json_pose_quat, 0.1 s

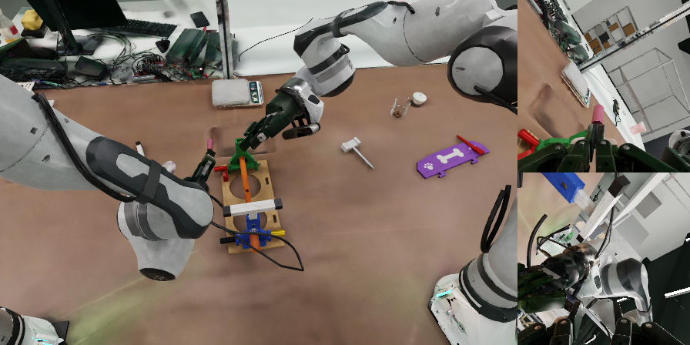R 332 -27 285, -74 67 -6, -53 -54 66, 37. L 387 76 194, 95 -29 -13, -3 -48 88, 6. Camera -202 3 857, 62 -6 -79, -10 -99 0
{"right": {"position": [0.332, -0.027, 0.285], "rotation": [0.003, -0.544, 0.482, 0.687], "gripper": 0.037}, "left": {"position": [0.387, 0.076, 0.194], "rotation": [0.420, 0.693, 0.287, 0.511], "gripper": 0.006}}

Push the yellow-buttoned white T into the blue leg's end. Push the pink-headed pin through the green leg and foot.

{"right": {"position": [0.353, -0.034, 0.303], "rotation": [0.021, -0.441, 0.567, 0.695]}, "left": {"position": [0.383, 0.074, 0.201], "rotation": [0.425, 0.688, 0.278, 0.518], "gripper": 0.000}}
